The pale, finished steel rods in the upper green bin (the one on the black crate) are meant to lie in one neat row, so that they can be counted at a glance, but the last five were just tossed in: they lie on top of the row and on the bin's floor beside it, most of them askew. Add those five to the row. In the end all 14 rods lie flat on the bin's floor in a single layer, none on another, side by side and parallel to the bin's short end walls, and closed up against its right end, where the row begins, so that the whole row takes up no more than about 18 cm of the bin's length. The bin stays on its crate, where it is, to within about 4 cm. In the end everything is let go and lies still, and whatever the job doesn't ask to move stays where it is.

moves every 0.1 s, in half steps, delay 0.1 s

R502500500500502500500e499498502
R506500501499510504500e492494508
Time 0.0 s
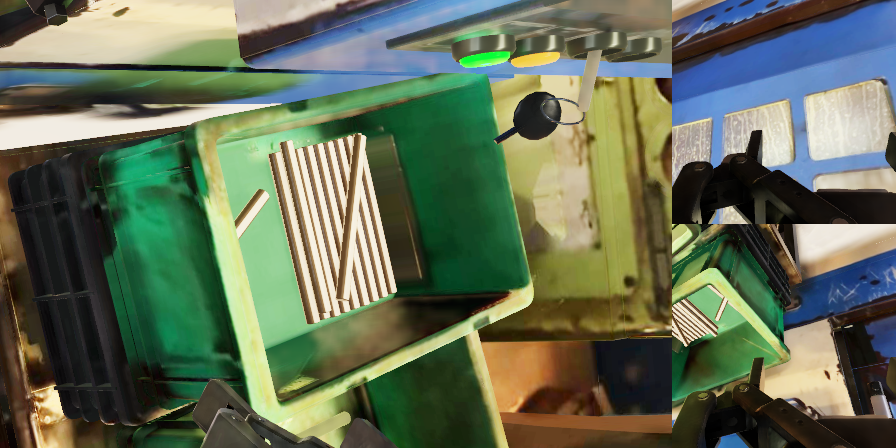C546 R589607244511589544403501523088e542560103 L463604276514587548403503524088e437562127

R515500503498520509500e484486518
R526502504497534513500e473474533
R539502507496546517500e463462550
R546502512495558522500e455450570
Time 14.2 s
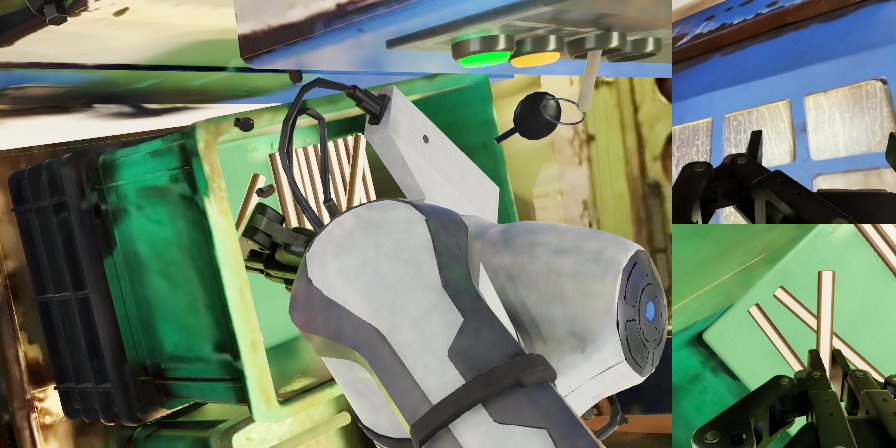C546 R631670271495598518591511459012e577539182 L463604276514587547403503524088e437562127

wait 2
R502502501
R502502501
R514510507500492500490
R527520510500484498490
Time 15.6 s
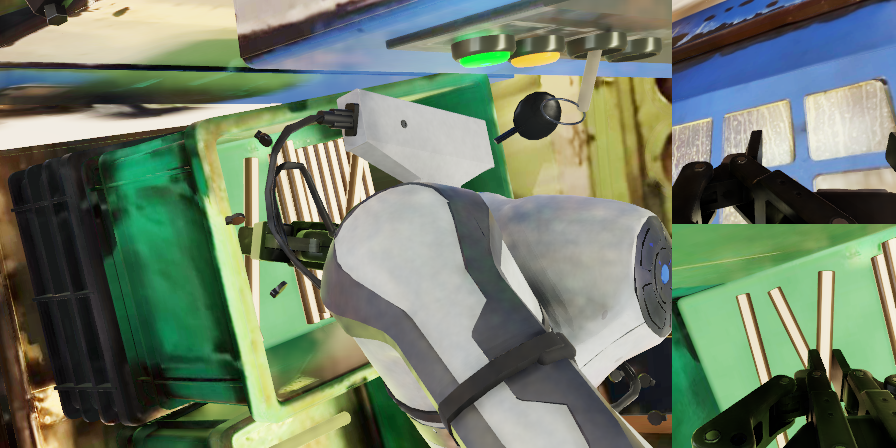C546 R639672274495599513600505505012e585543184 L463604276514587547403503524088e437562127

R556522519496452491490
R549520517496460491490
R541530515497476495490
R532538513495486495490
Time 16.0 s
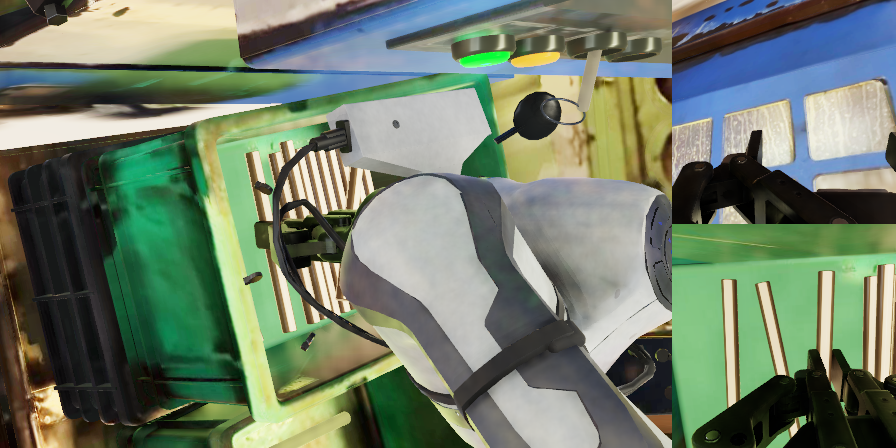C546 R643673276496599512597501526012e589545186 L463604276514587547403503524088e437562127

R528542512495492497490
R526542512497496497490
R530534513
R536528514
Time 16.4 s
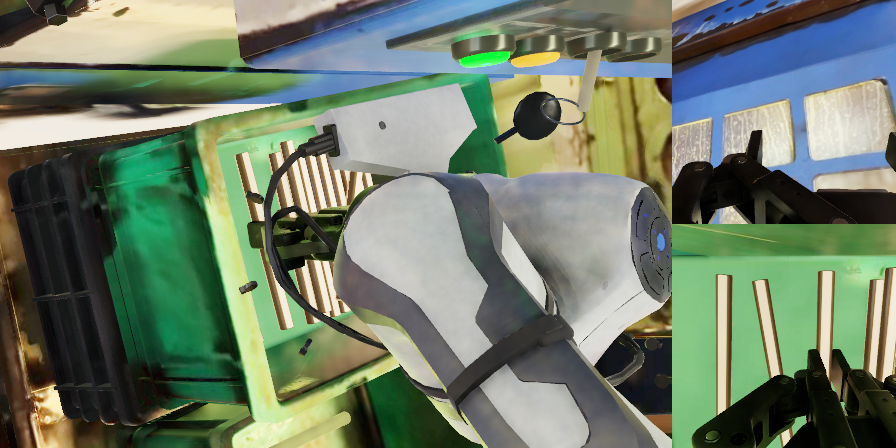C546 R643676276495599511596502528012e591546187 L463604276514587547403503524088e437562127

R543524516
R545524516
R539524515499498496514
R532524513499498496514
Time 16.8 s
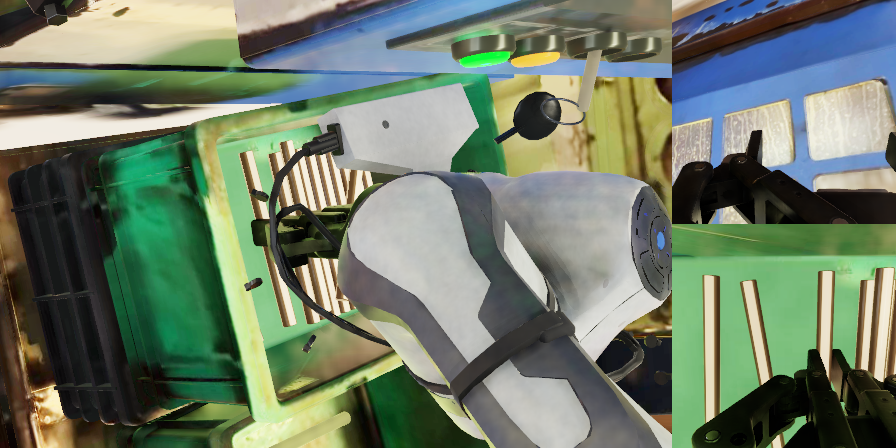C546 R646677277495599511596502528012e593547187 L463604276514587547403503524088e437562127

R527524510497498497514e519518520
R527522508497496495506
R524522507497496497500
R524522507
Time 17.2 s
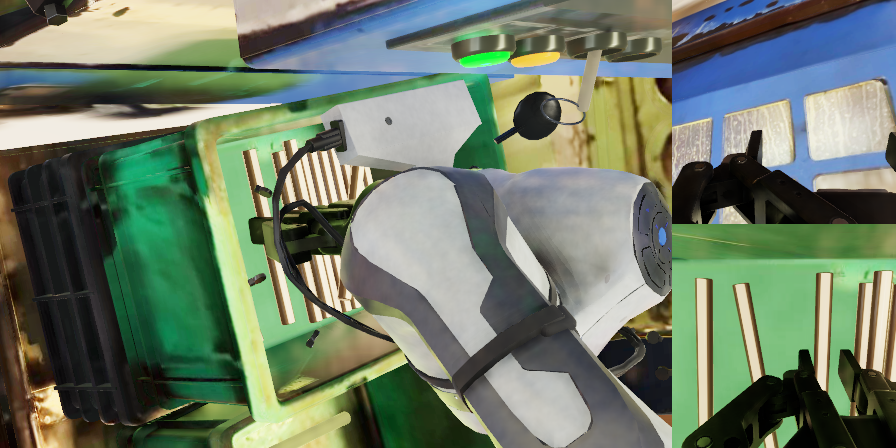C546 R646677277495599511596501529025e593548188 L463604276514587547403503524088e437562127

R526522504
R526522504
R526522504
R526522504
R526522504
R509506494
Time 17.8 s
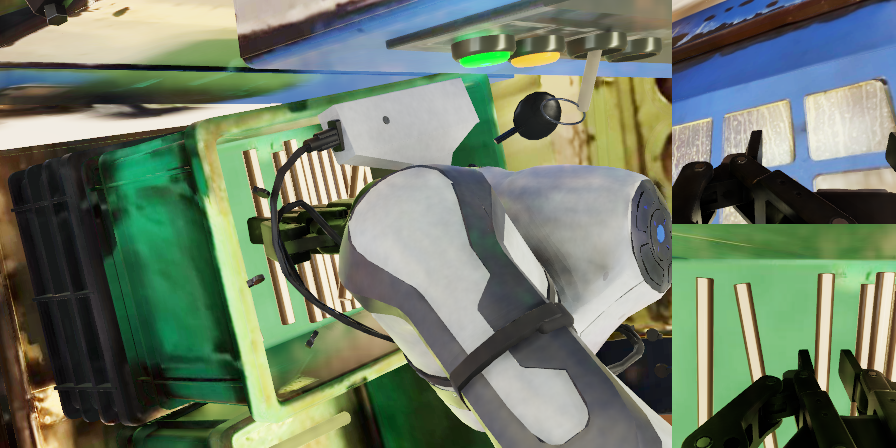C546 R646677277495599511596501529026e593548188 L463604276514587547403503524088e437562127

R493490481
R493478481
R493466481
R471470474498502499540
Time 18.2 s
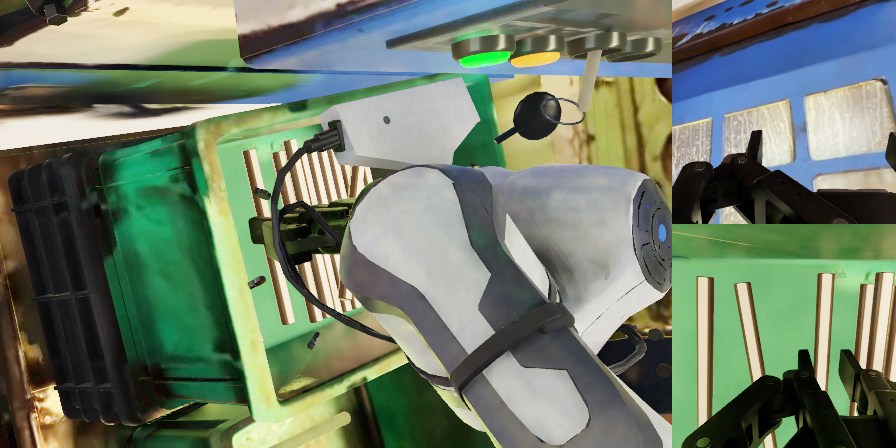C546 R646676277496599511595501530026e592547188 L463604276514587547403503524088e437562127

R453480468496502499540
R440490465494502499540
R438496466494502499531
R447496468496504499519
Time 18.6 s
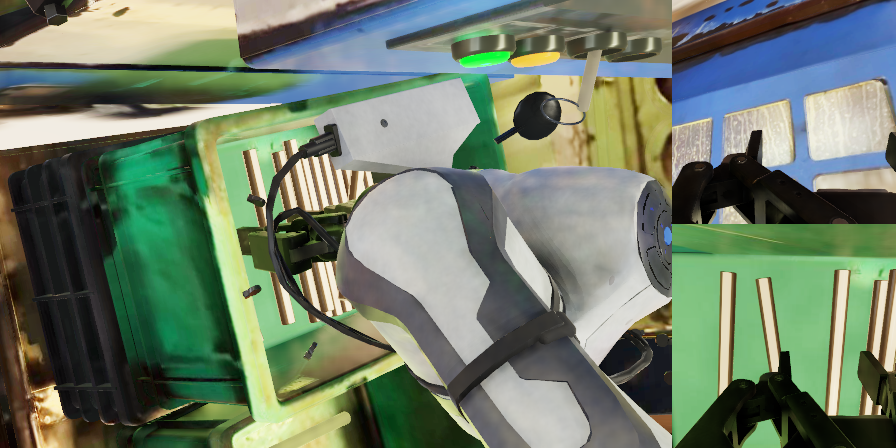C546 R642674275496599509595501531060e589545187 L463604276514587547403503524088e437562127

R454496472498506499506
R463496476498506499500
R467496481500506498500
R470496485500506498500
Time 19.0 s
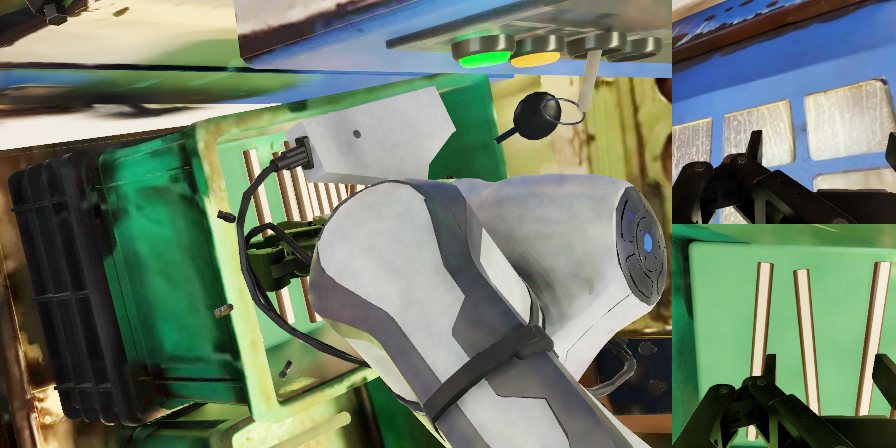C546 R637674272495600507595502532072e585543185 L463604276514587547403503524088e437562127

R470496487500506498500
R472494486501506496500
R477494489501508496500
R482494492501508496500
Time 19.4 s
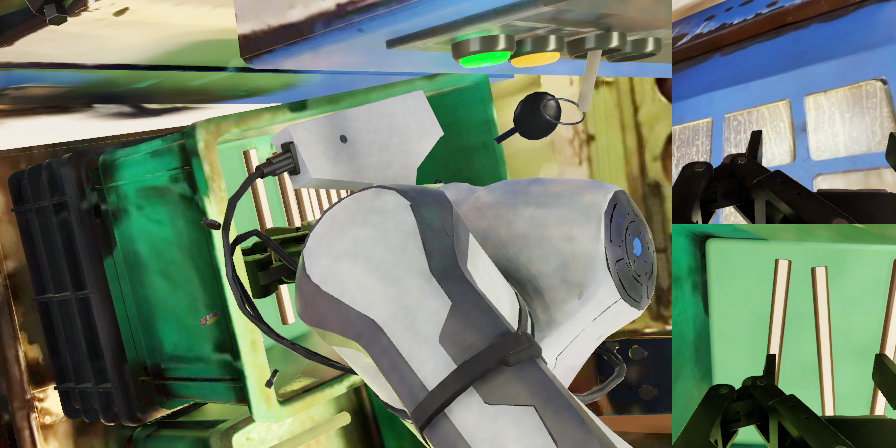C546 R634675271495600507595502532072e584543185 L463604276514587547403503524088e437562127

R486494493501508498500
R488494495501506498500
R489494497501506498500
R489494497501506498500
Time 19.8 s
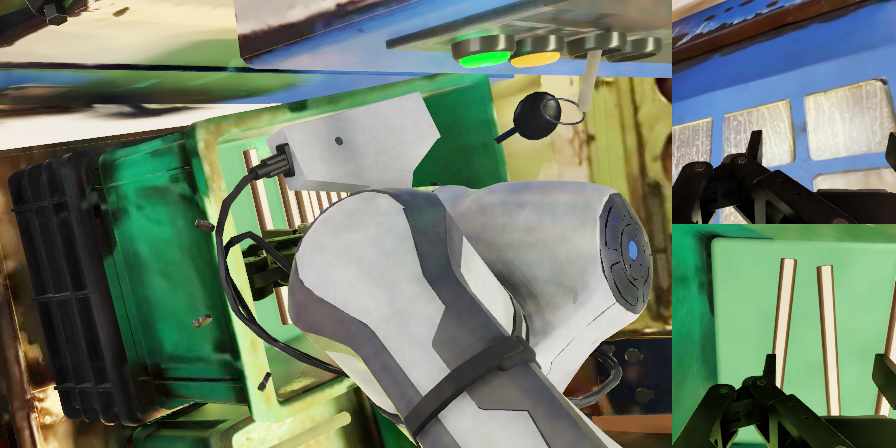C546 R634674270495600507595502532072e583542185 L463604276514587547403503524088e437562127

R489494497501506498500
R489494497501506498500
R489494497501506498500
R489494497501506498500
R490494494501506498500
R493496496
R497498497
hold
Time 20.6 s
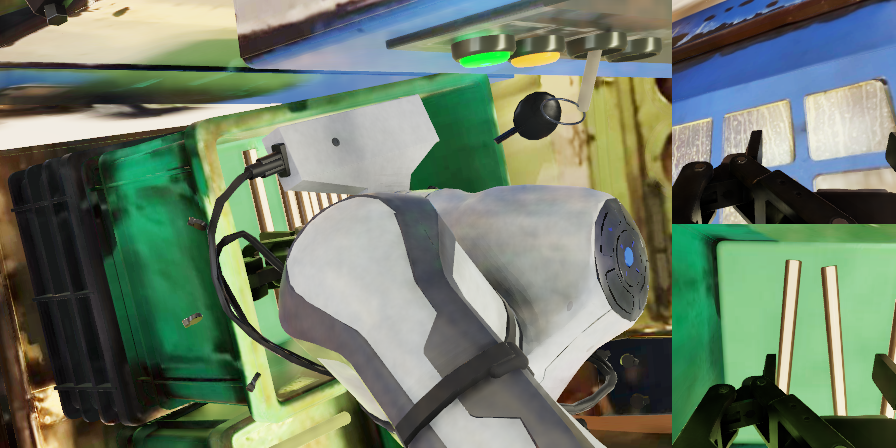C546 R632674270496600508595501530072e581541184 L463604276514587547403503524088e437562127

hold
hold
hold
R503516505
R504532509
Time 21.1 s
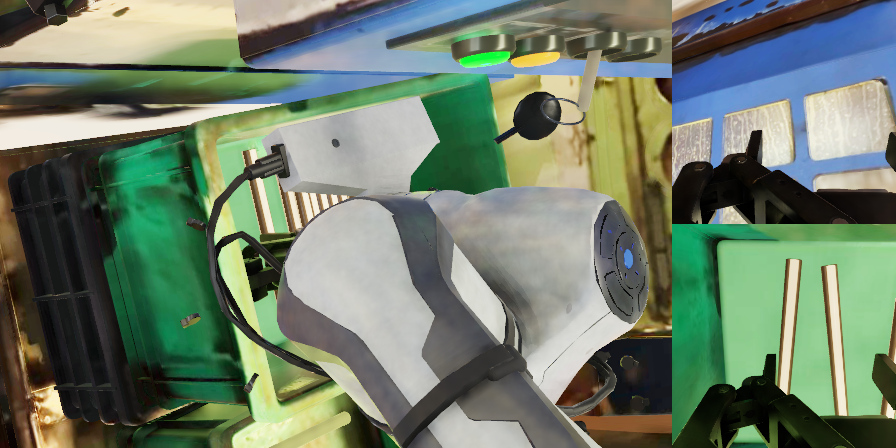C546 R632674270497600508596501529072e581541184 L463604276514587547403503524088e437562127

R506540509
R508546506
R512548505
R514546507
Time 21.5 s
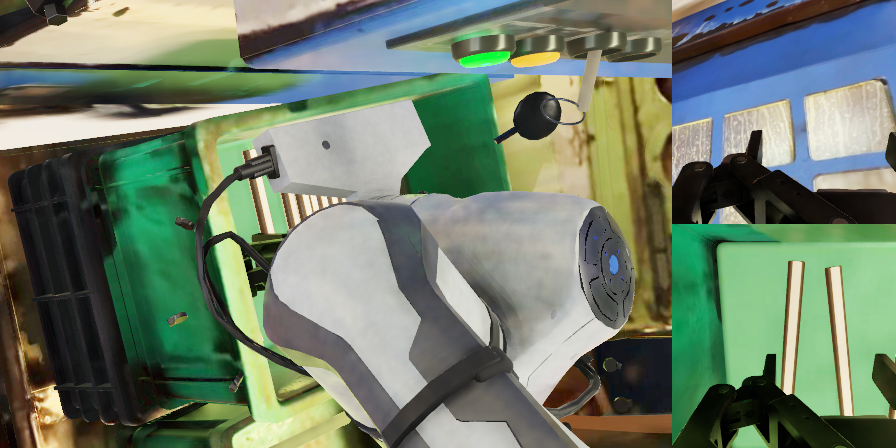C546 R632676270496600509596501528072e582542184 L463604276514587547403503524088e437562127

R514538507
R514532507
R524524513495496497495
R535518516495496497495
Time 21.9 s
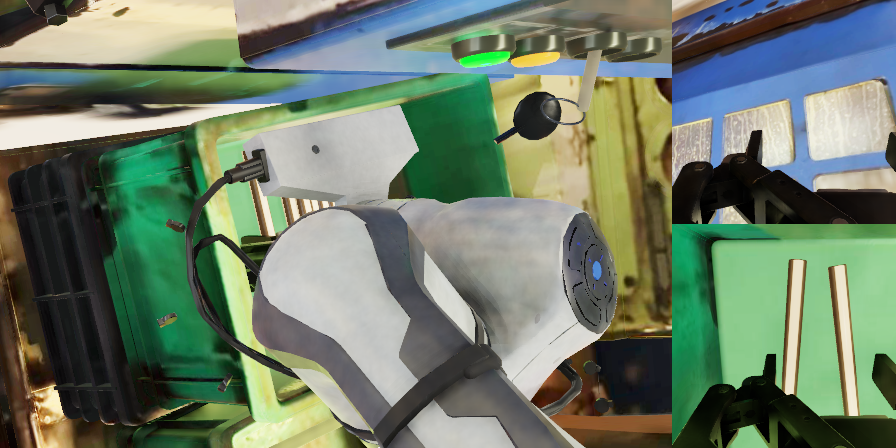C546 R632679270496599509596502528072e584543185 L463604276514587547403503524088e437562127

R546514520497496497484
R554512520498496499489
R560514518496496499479
R564516517496494499489
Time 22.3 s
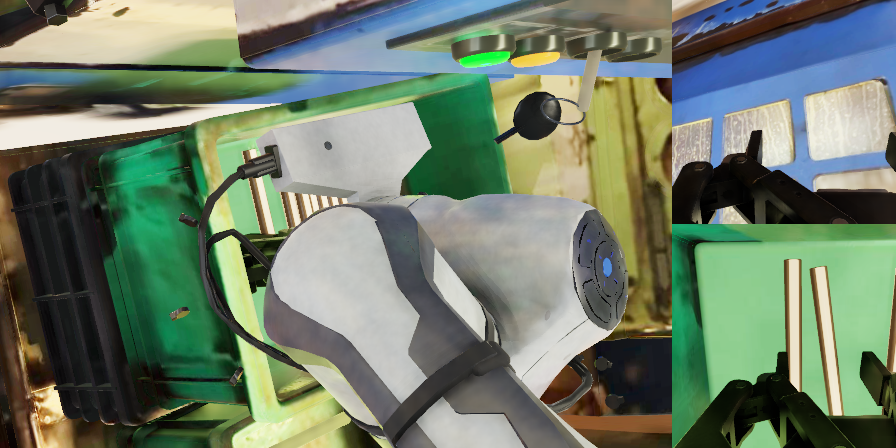C546 R635678271497599510596500527056e585543186 L463604276514587547403503524088e437562127

R566518517494494499479
R566520517494494499489
R561520516494492501484
R559522515494492501494
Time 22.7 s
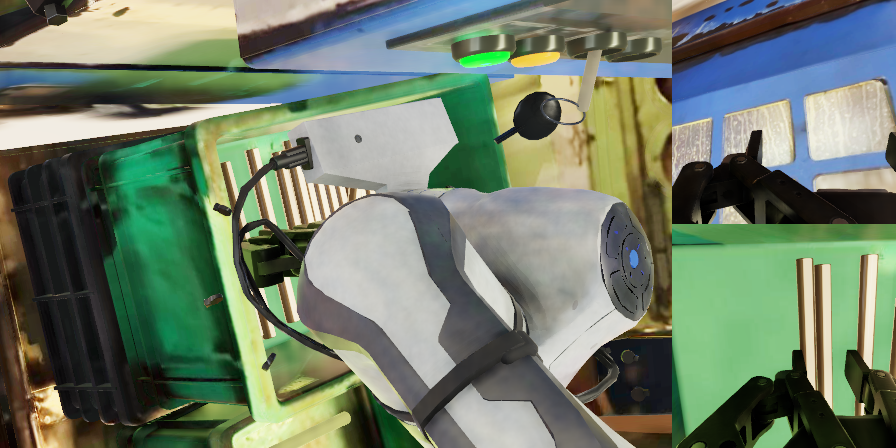C546 R641677273498599510597499526035e587544186 L463604276514587547403503524088e437562127

R538500505494492501494
R524476496494492499500
R533466500500490498500
R549458507506490499500
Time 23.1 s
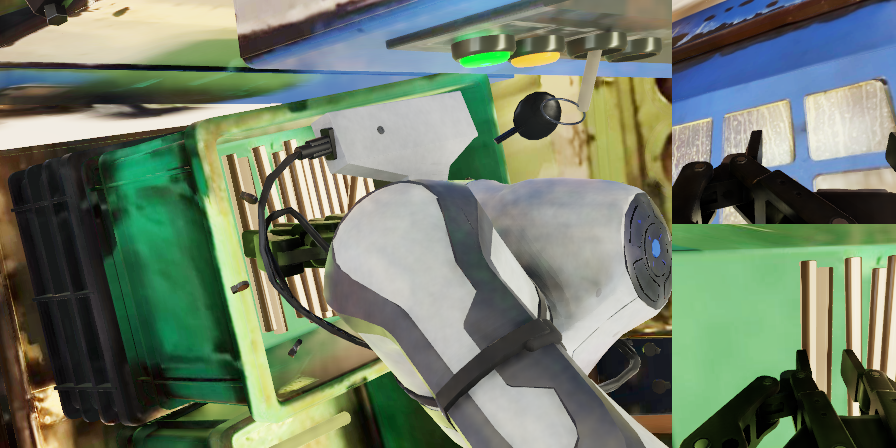C546 R645674275498599511597499526029e589545187 L463604276514587547403503524088e437562127

R551470506506492501500
R547484505507494502500
R536498506505494503500
R529506509503494503500
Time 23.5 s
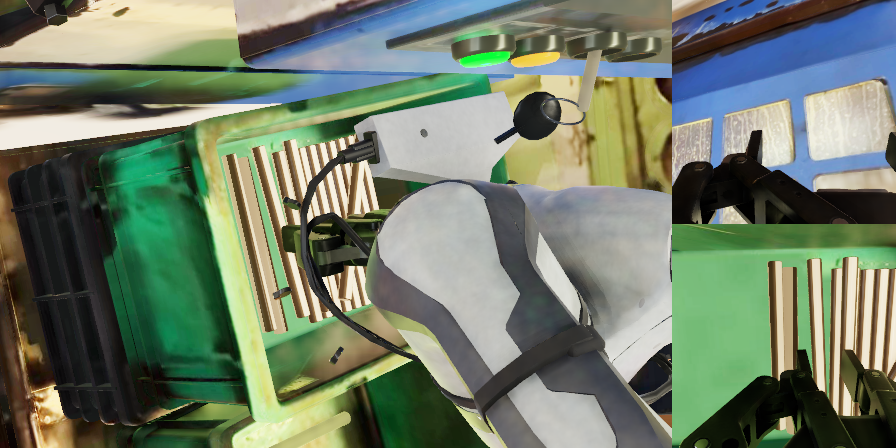C546 R651670275500599514596496526029e588545185 L463604276514587547403503524088e437562127

R526510514505492505500
R528512516505492505500
R531516517507494504500
R528518516505494505500
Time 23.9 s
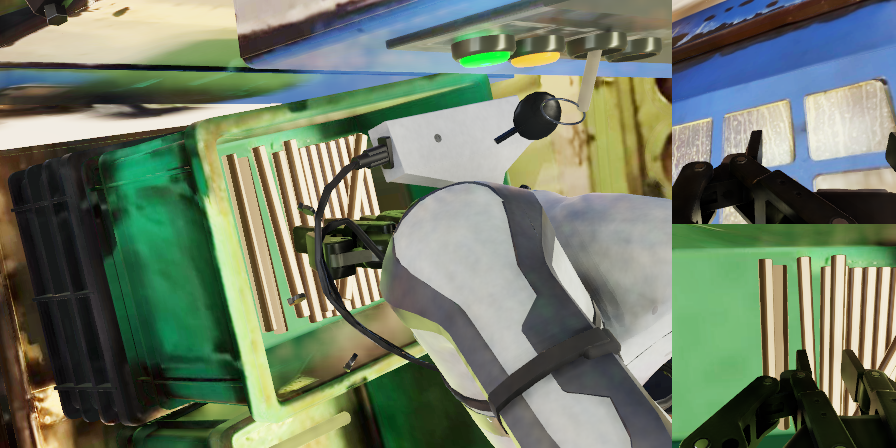C546 R652669275500599515596496527029e589545185 L463604276514587547403503524088e437562127

R525520517505494505500
R520520516503494505500
R518520516503494503500
R516518517503494503500
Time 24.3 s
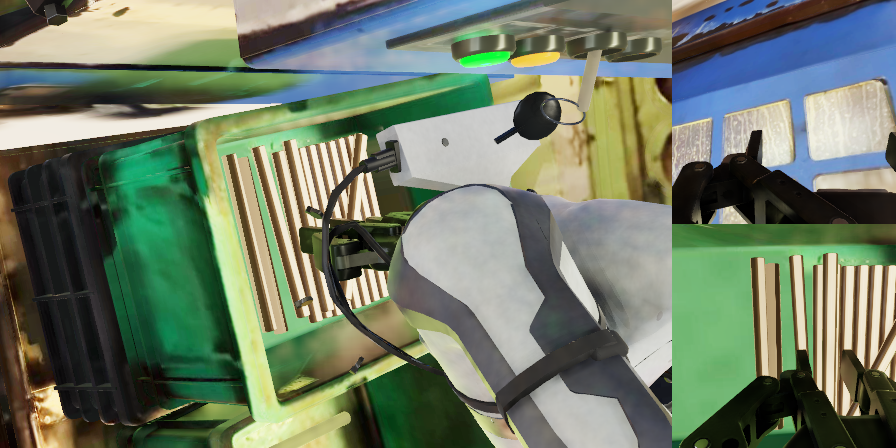C546 R653669275500599516596495526029e590545185 L463604276514587547403503524088e437562127

R516518515503494503500
R516518515503494503500
R518518514503494503500
R517518512501494504500
R515518513501494504500
R515518513501494504500
R515518513501494504500
R515518513501494504500
R517518512501494504500
R515518511501494504500
R512516507501496504500
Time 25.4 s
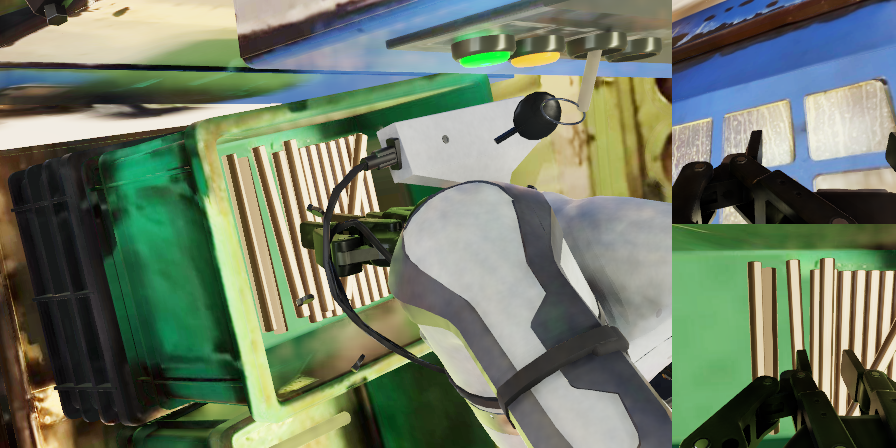C546 R654670277500598517596495527029e591546185 L463604276514587547403503524088e437562127

R509510504
R505506503
R504504501
R502504501
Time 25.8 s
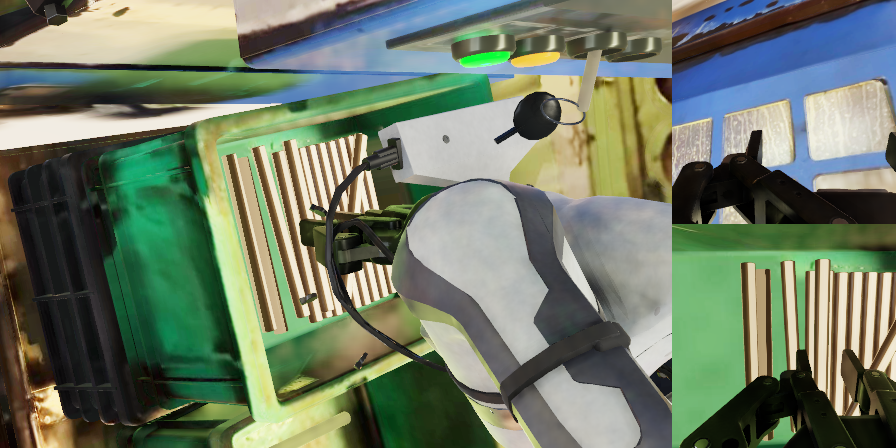C546 R655671277499598518596496528029e592547186 L463604276514587547403503524088e437562127

R504504501
R504504501
R504504501
R504504499
R504504499
R504504499
R502504500
R502504500
R502504500
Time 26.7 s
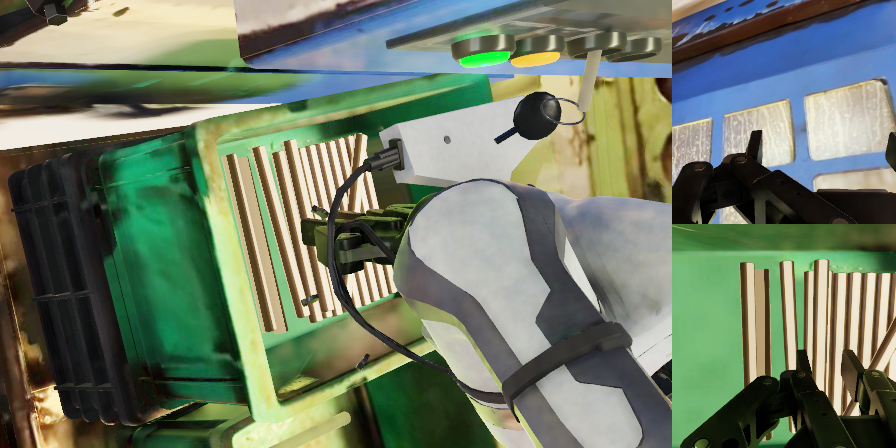C546 R655671277499598518596496528029e593547186 L463604276514587547403503524088e437562127

hold
hold
hold
hold
hold
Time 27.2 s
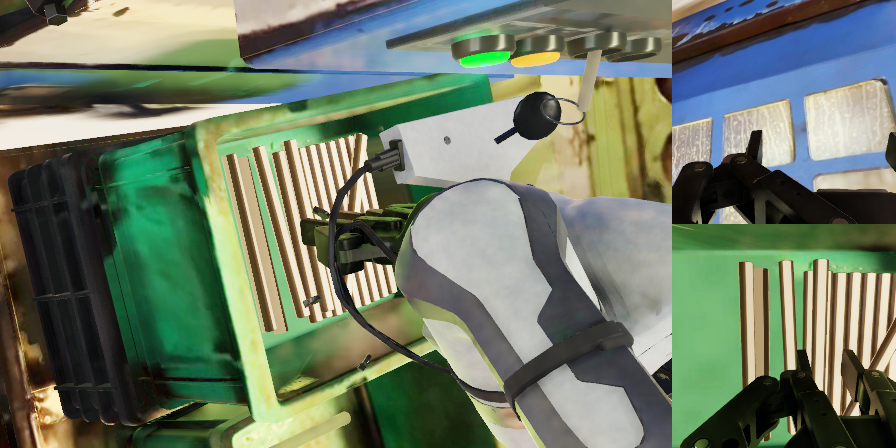C546 R656671277498598518596497529029e593547186 L463604276514587547403503524088e437562127

hold
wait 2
R499508496
R498518492
R498522492
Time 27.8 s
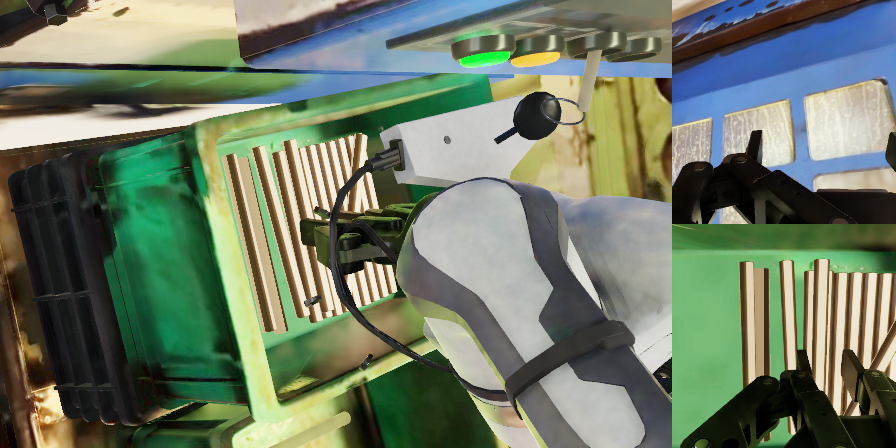C546 R656671277498598518596497529029e594547186 L463604276514587547403503524088e437562127

R500524490
R500522492
R502518493
R503514495
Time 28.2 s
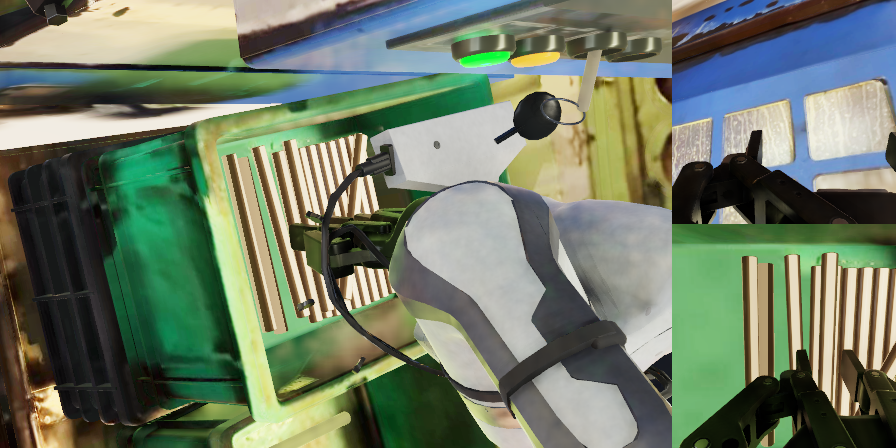C546 R655674276496598517596499529029e595548186 L463604276514587547403503524088e437562127

R503510497
R503508497
R503508495
R503508495501502496471
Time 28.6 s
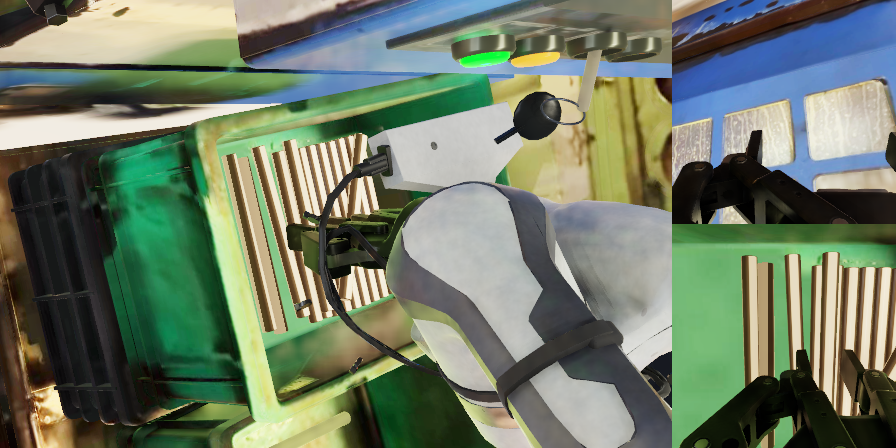C546 R655675277496598517596499529029e595549186 L463604276514587547403503524088e437562127

R503508495501502496471
R503508495501502496472
R501510494501500496489
R501510494501500496489
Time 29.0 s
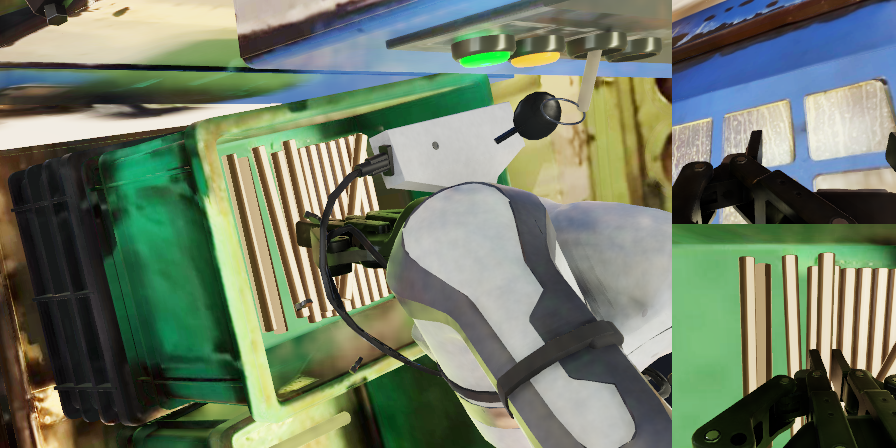C546 R655675277496598518596499529011e595549186 L463604276514587547403503524088e437562127

R501510494501500496489
R501510494
R501510494
R499510494
R499510494
R496496491
R493482489
R497476495
R500470500
R500470500
R500470500
R500472500
R500472498
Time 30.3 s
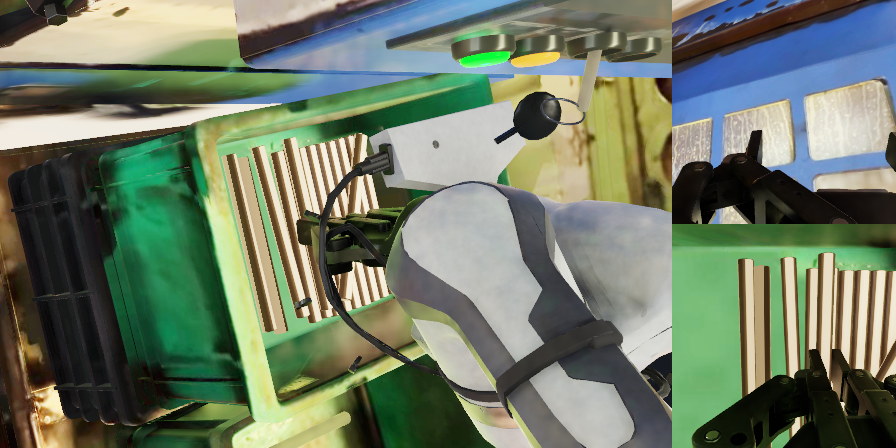C546 R656674277497598518596498529011e595548186 L463604276514587547403503524088e437562127

R500474498
R499478496
R497482495
R497482495
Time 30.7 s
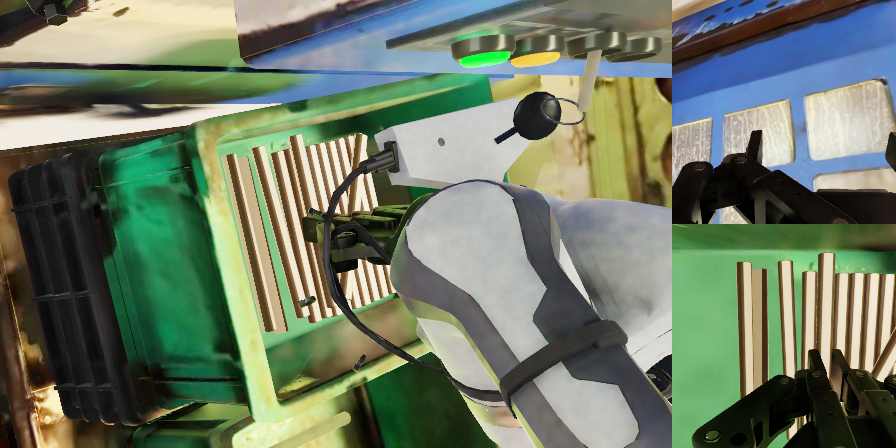C546 R656673278497598518596497529011e594548186 L463604276514587547403503524088e437562127

R497484495
R497484495
R497484495
R497484495
R497484495
R497484495
R494488493
R494492493
R495498495
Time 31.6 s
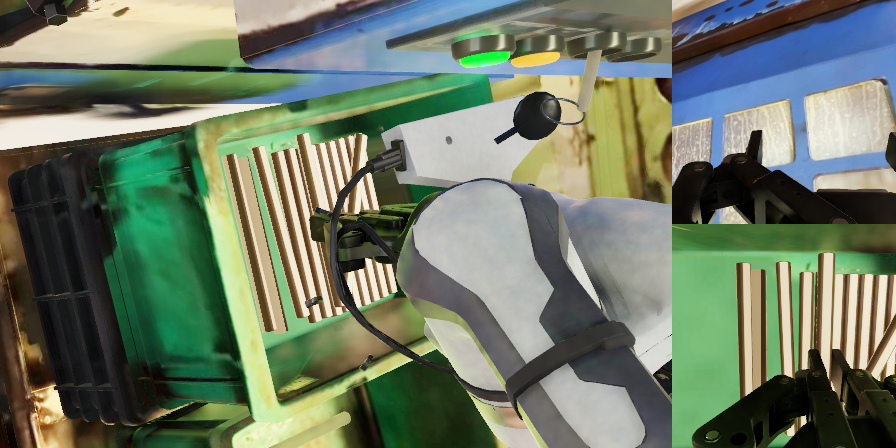C546 R656671278498598518596496529011e594547186 L463604276514587547403503524088e437562127

R495502495
R495502495
R495502495
R495502495
R495502495
R495502497
R497500497
hold
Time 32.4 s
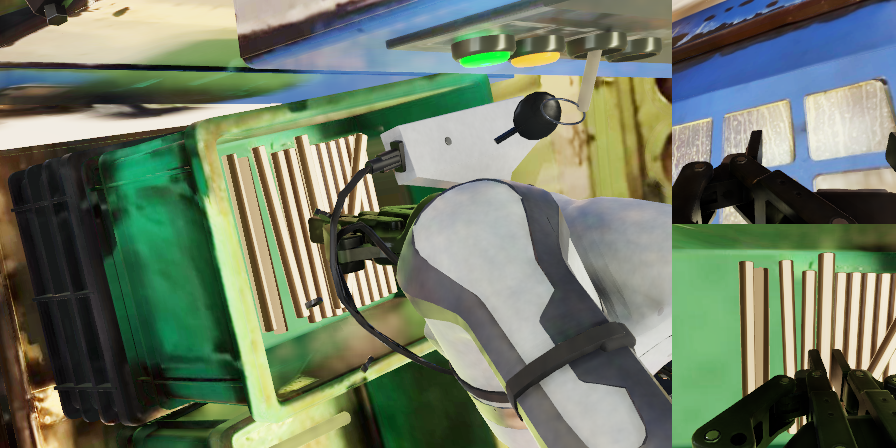C546 R656671277498598518596497529011e593547186 L463604276514587547403503524088e437562127

hold
R474500488
R451500477499502502490
R425502471
R412502466500502502490
R410500466500502502490
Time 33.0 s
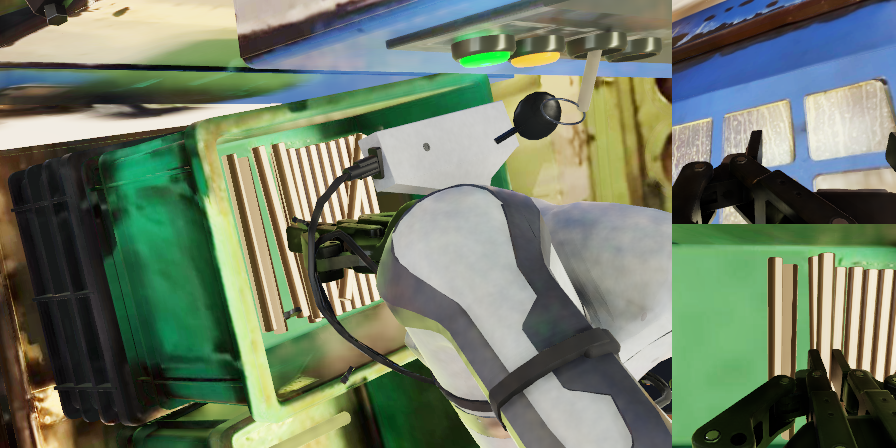C546 R647672274495599516595500530011e589545185 L463604276514587547403503524088e437562127

R418500466
R427500468502502500490
R461516483
R491534498
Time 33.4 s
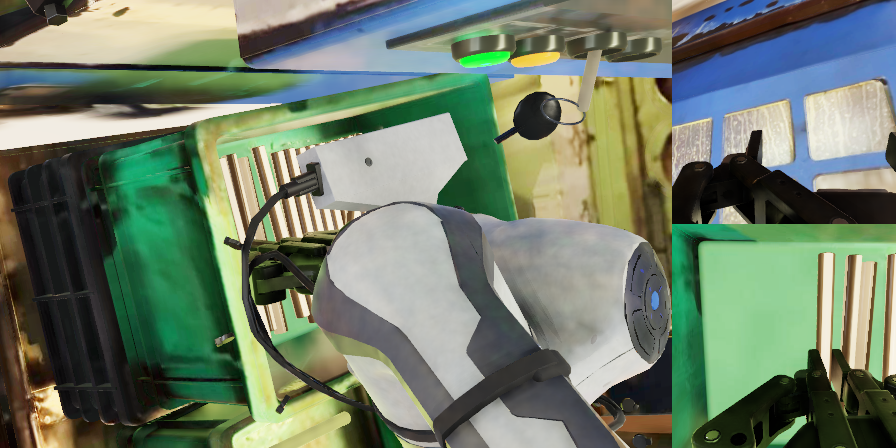C546 R634673269494599514595501530011e583542183 L463604276514587547403503524088e437562127

R508536506
R513534513
R524530521
R533526527
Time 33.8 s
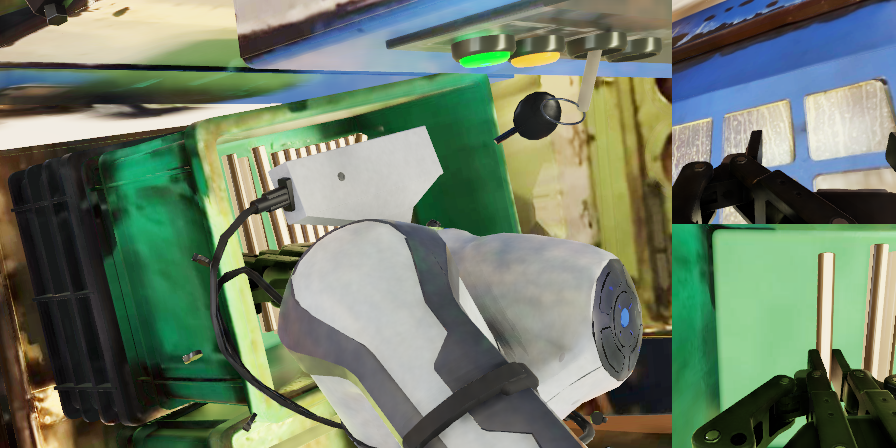C546 R634676268494599515596501530011e582541183 L463604276514587547403503524088e437562127

R542520531
R549516533
R547518534
R542522531
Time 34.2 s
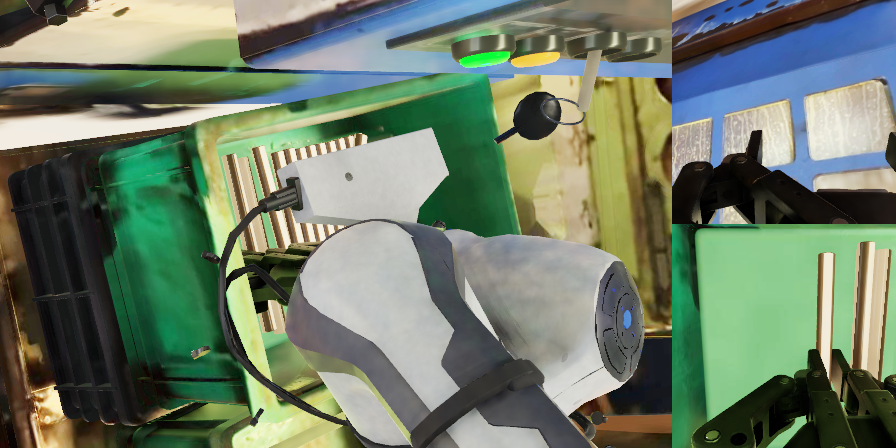C546 R637677269495599516596500529011e584542183 L463604276514587547403503524088e437562127

R533522527502498500515
R526520524500498500515
R524518521500498500515
R521518520500498500506
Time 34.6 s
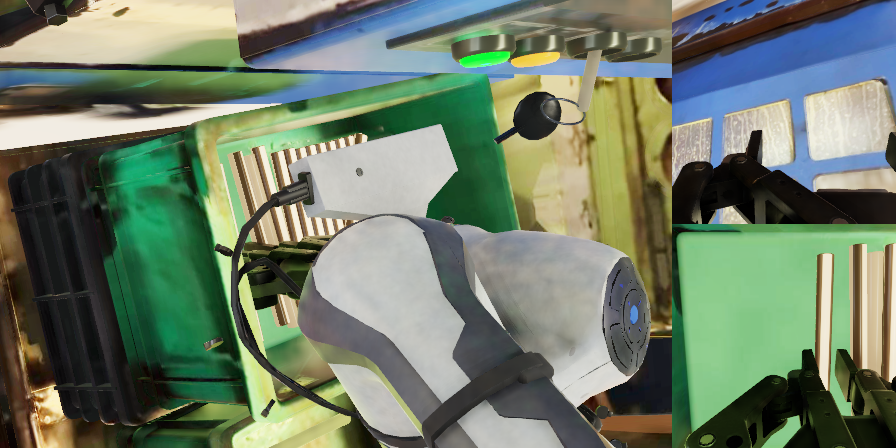C546 R639677270495598517596500529023e586543184 L463604276514587547403503524088e437562127

R521518518
R519520518
R519520518
R519520518
R519520518
R519520518
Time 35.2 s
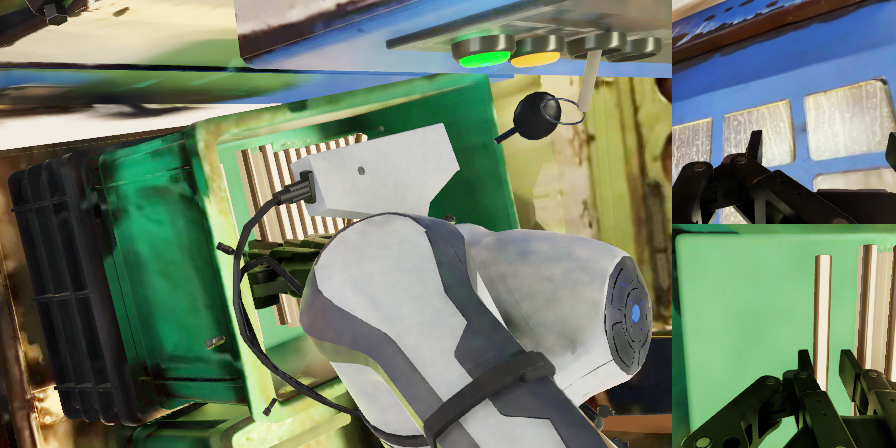C546 R639677271495599516596500529026e586543184 L463604276514587547403503524088e437562127

R518520516
R501504506
R484488494
R484474494501504498500
R484460494501510496500
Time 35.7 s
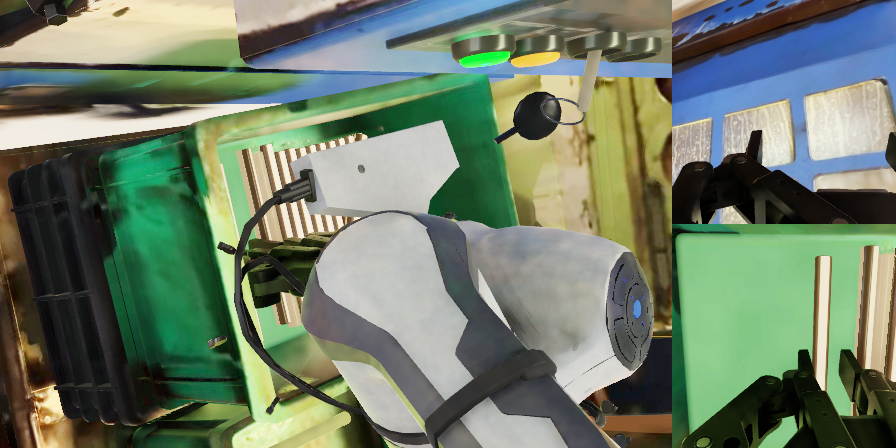C546 R639677271495599516596500530026e586543184 L463604276514587547403503524088e437562127

R514470505500518492500
R539486517500522490500
R539500517498518492500
R561504524499524488500
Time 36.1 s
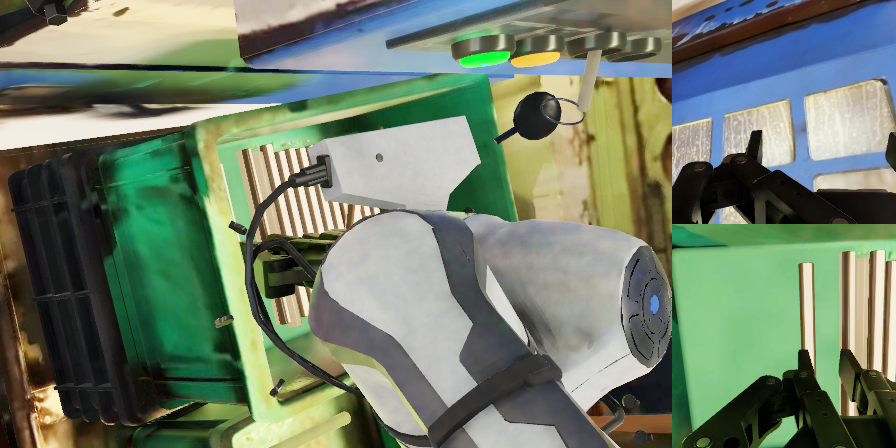C546 R641673272499599516597497523026e584542183 L463604276514587547403503524088e437562127

R577506531499530486500
R580510534501530485500
R576512535501528485500
R570512533499526488500
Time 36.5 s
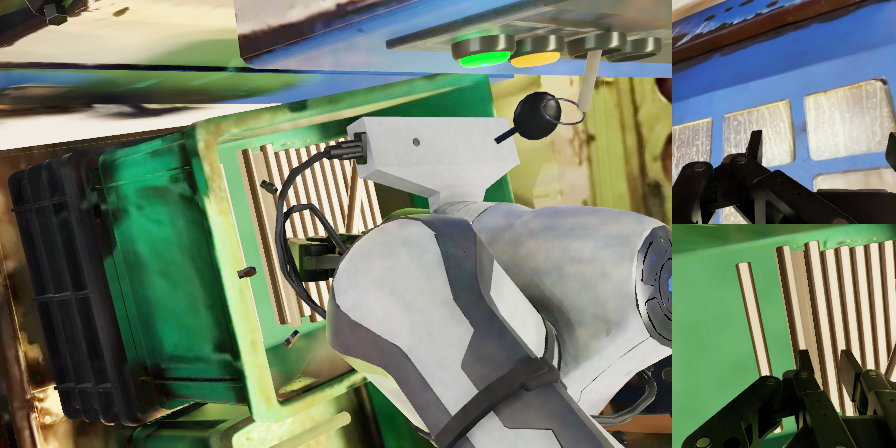C546 R651670272509599514599490510026e586543184 L463604276514587547403503524088e437562127

R560512529500524490500
R552510527500520490500
R543510523498518492500
R529512520499512494500
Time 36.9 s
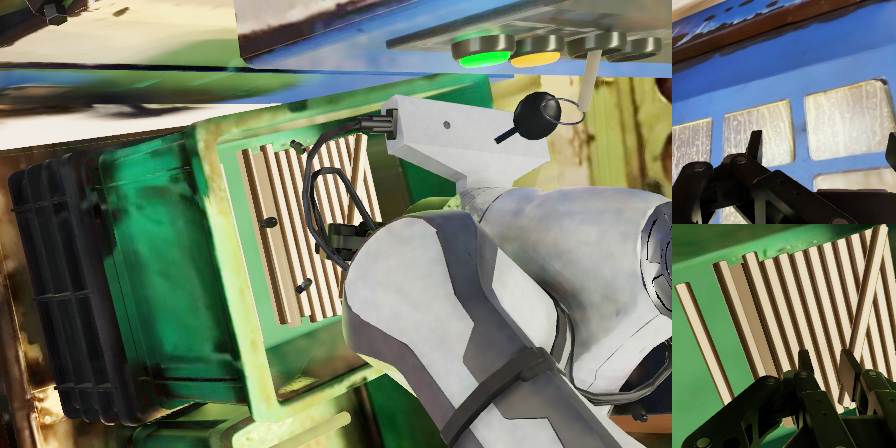C546 R659670274516598512599484498026e588545187 L463604276514587547403503524088e437562127

R525512517497510497500
R522512515497508497500e503514530
R524512513497510495500e502514533
R524512515497510495500
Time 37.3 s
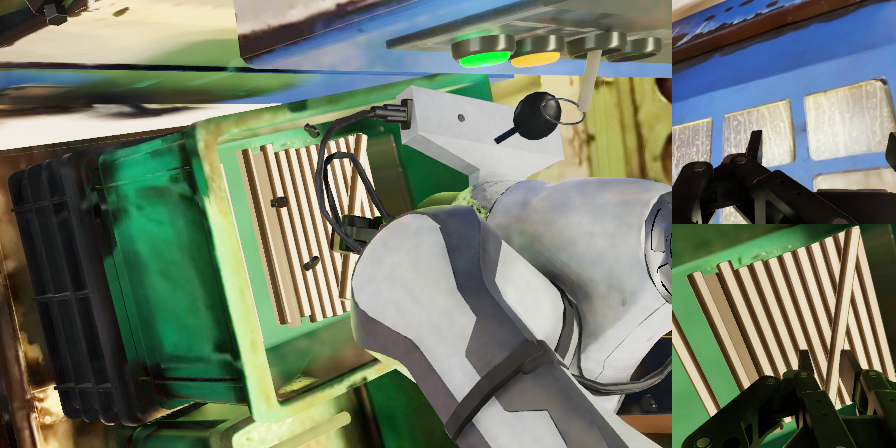C546 R664669275519598511598481493026e588546188 L463604276514587547403503524088e437562127

R521512518497512497500
R518512516498510499500
R515514513498506499500
R513516511
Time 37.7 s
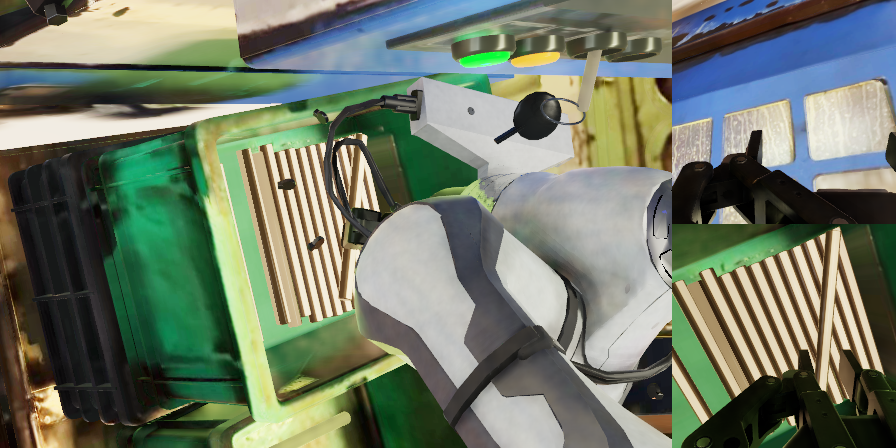C546 R665668275521597510597480490026e588546190 L463604276514587547403503524088e437562127

R509518510
R507518511
R507516511
R507516511
R507516511
R507516511
R507516511
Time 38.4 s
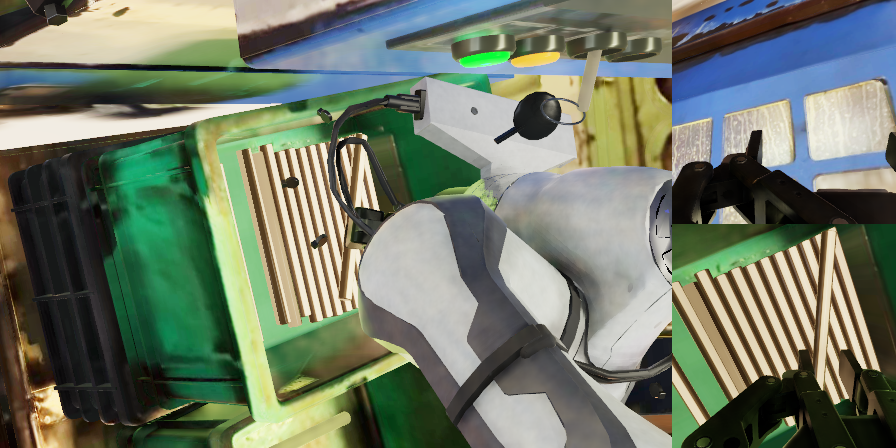C546 R666668275521597510597480489026e588546191 L463604276514587547403503524088e437562127

R507516511
R504512509
R503506505
hold
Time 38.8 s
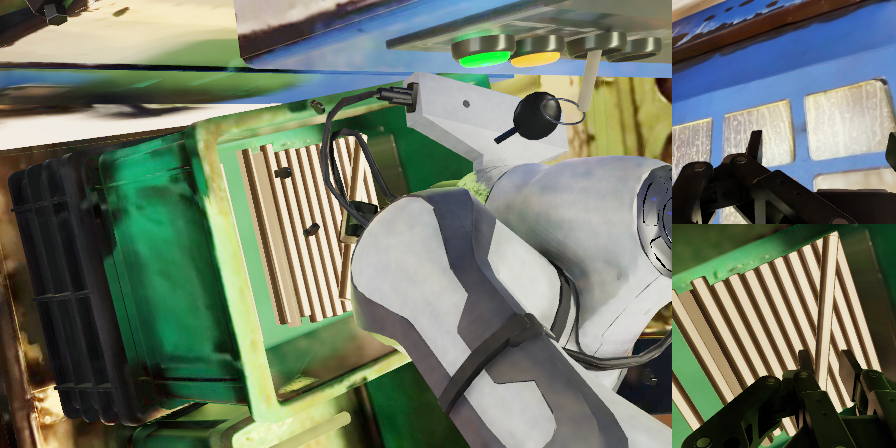C546 R666670277521597509597480489026e589547192 L463604276514587547403503524088e437562127

hold
hold
hold
hold
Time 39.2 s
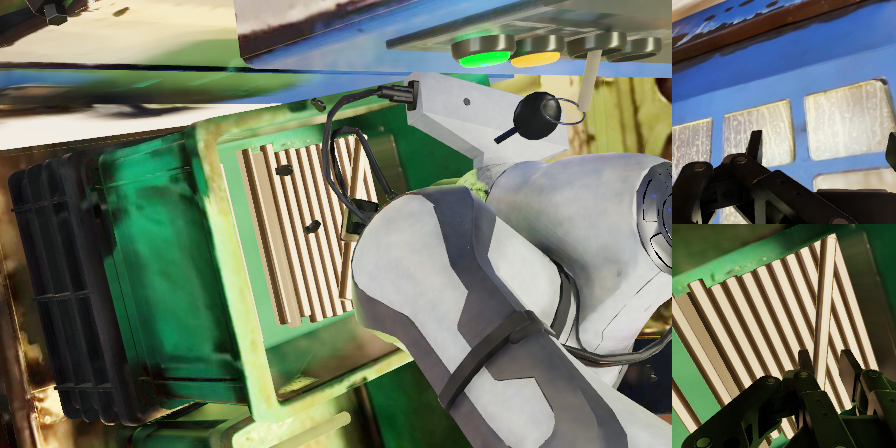C546 R667670277521597509597480489026e589548192 L463604276514587547403503524088e437562127

hold
R502508500
R508516500500500498500
R509522502
R507526504
R506524507e499510523
R506520509e495510524
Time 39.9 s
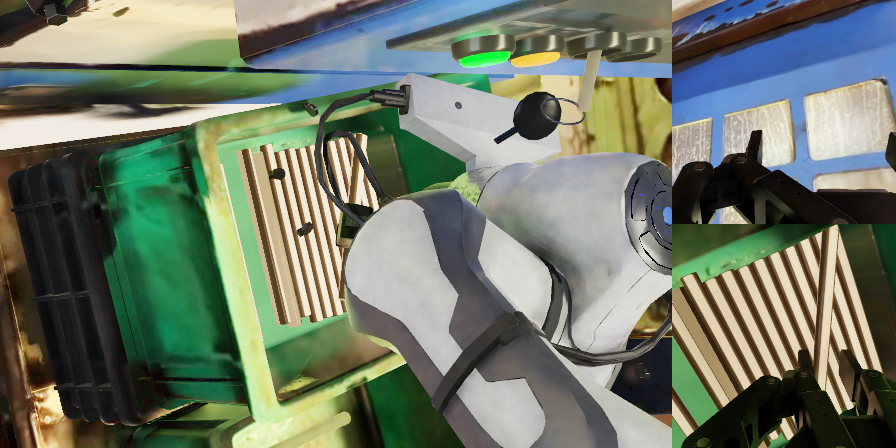C546 R667673276522597507597479489026e590549194 L463604276514587548403503524088e437562127

R505514511
R499510515
R497508515507500502500
R499506513507500502500
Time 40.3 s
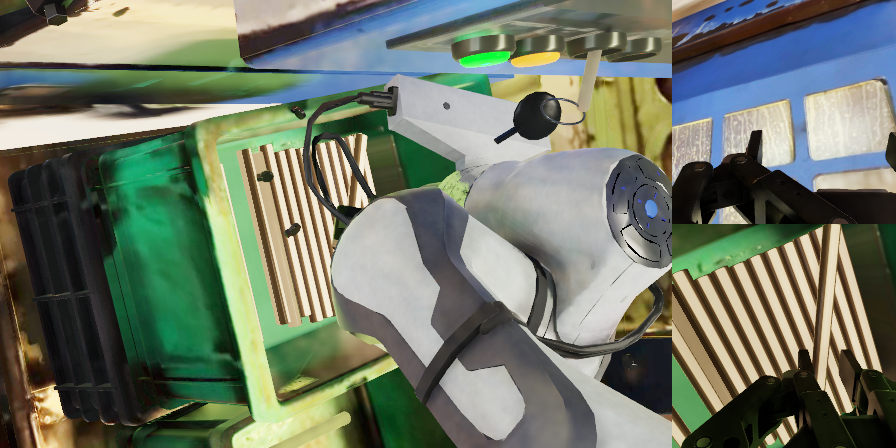C546 R668674276524597505597477490026e589549196 L463604276514587548403503524088e437562127

R499506513507500502474
R499506513507500504474
R498506511507500504475
R500508510507500504489
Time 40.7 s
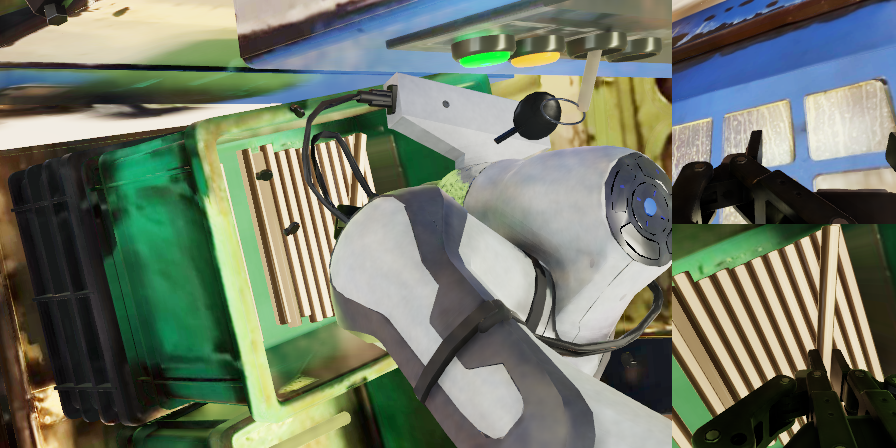C546 R668674276524597505597476490011e589549196 L463604276514587548403503524088e437562127

R500508510507500504489
R500508510507500504489
R498508511507500504490
R498508511507500504490
R498508509507500502490
